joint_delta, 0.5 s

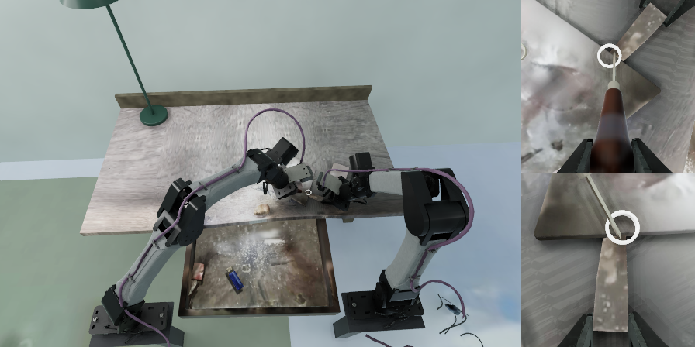R joints 3 105 51 -17 -29 -58, 346 -249 16, 26 50 -83, 91 -41 3, 20. L joints -50 144 128 -47 12 23, 361 -127 66, 14 -48 -87, -97 -25 -2, 21. Camera -135 1 884, 57 -3 -82, -5 -100 0

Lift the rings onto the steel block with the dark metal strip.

R500500500500500501480 L486497496505502497479
